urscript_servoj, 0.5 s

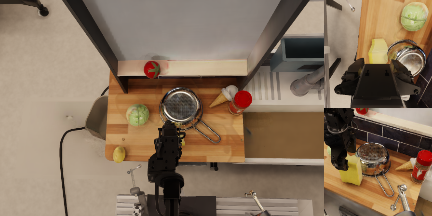R joints 4 -16 47 2 50 -99, 218 26 109, 13 2 -99, 97 20 14, 49. Camera 149 0 785, 22 8 -97, 3 -100 -7
servoj([0.0634, -0.2768, 0.8241, 0.0406, 0.8751, -1.7258])
rq_move(0)

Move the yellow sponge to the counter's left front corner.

servoj([0.0669, -0.2237, 0.8574, 0.0412, 0.7942, -1.7278])
